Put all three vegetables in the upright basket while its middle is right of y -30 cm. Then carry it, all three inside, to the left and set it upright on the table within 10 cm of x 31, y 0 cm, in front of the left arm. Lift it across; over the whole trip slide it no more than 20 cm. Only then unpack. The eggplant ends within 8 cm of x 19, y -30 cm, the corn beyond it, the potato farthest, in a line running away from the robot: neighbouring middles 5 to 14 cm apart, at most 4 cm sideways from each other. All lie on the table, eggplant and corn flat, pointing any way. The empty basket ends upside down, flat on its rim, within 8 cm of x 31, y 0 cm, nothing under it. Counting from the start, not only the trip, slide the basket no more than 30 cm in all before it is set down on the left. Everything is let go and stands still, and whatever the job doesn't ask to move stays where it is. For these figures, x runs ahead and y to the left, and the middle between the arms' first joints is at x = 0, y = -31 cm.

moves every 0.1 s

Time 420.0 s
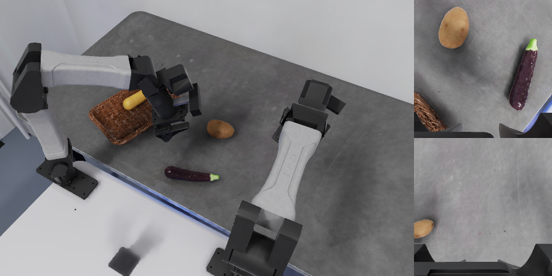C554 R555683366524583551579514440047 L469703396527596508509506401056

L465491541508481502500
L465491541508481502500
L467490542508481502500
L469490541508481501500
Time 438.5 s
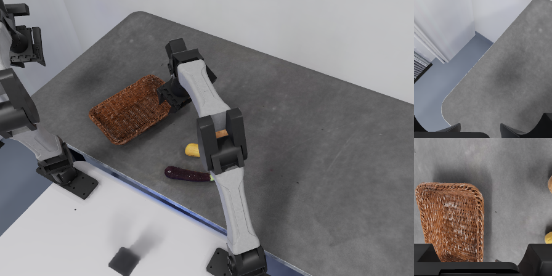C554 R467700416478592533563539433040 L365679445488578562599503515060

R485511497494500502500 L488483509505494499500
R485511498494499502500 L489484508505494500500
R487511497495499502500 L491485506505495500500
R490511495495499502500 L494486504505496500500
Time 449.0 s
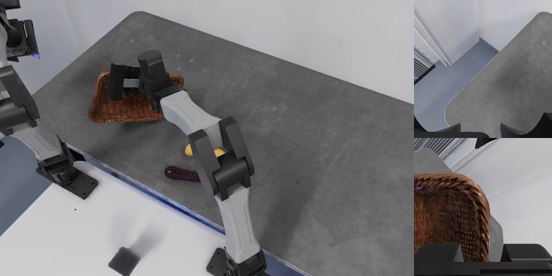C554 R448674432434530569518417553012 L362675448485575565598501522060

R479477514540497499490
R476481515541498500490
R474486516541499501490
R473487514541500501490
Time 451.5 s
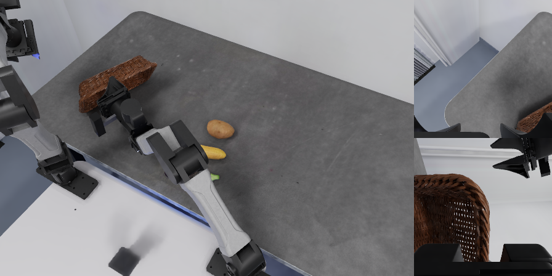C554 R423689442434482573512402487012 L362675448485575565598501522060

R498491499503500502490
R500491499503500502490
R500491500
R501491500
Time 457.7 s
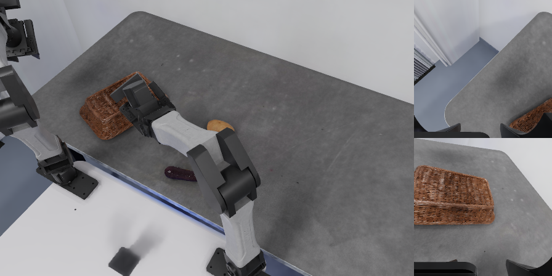C554 R462696409479555581579461547073 L362675448485574565598501522060

R499496501
R498497501
R498498501
R498498501
R499499502
R499498502
R499499502
R498499501
R498499501
R499499502
R499499502
R499499502
R499499501
R499499501
R499499501
R499499501
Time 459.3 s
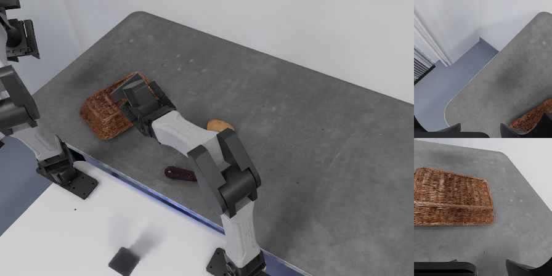C554 R462695410479554581579461547073 L362675448485574565598501522060

hold
hold
hold
hold
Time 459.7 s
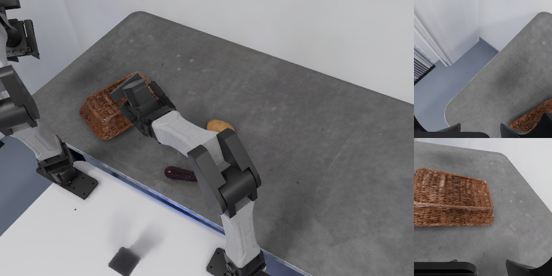C554 R462695410479554582579461546073 L362675448485574565598501522060

hold
hold
hold
hold
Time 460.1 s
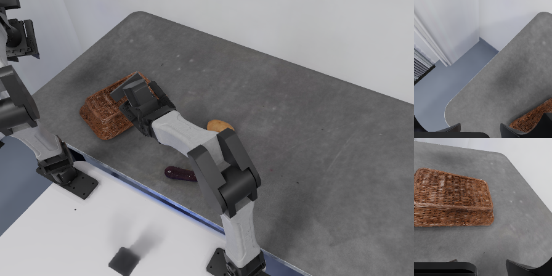C554 R462695410479554582579461546073 L362675448485574565598501522060

done
